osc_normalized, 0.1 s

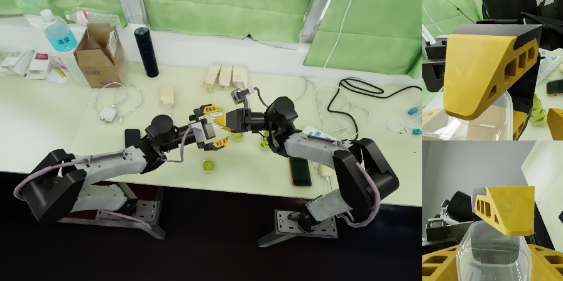R 227 20 262, -11 99 7, 46 12 -88, 47. L 225 8 246, 40 -92 4, -80 -36 -48, 80. Camera -161 25 852, 48 1 -88, 7 -100 2

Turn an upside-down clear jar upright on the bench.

[0.000, 0.000, 0.000, 0.000, 0.000, 0.000, 0.23, 0.003, 0.000, 0.005, 0.000, 0.000, 0.000, -0.67]
